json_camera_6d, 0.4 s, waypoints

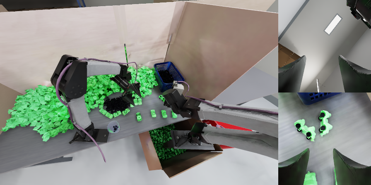R 223 62 577, 17 -28 94, 98 16 -13, 45. L -14 40 434, 74 65 -16, 54 -72 -42, 64. Camera 569, -2 -61 -79
{"right": {"position": [0.223, 0.062, 0.577], "rotation": [0.111, -0.946, -0.303, 0.979, 0.157, -0.133], "gripper": 0.045}, "left": {"position": [-0.014, 0.040, 0.434], "rotation": [0.390, -0.227, 0.893, 0.545, -0.725, -0.422], "gripper": 0.064}}

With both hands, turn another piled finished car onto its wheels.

{"right": {"position": [0.225, 0.062, 0.579], "rotation": [0.104, -0.949, -0.297, 0.978, 0.153, -0.145], "gripper": 0.044}, "left": {"position": [-0.008, 0.035, 0.438], "rotation": [0.388, -0.202, 0.899, 0.533, -0.747, -0.398], "gripper": 0.065}}
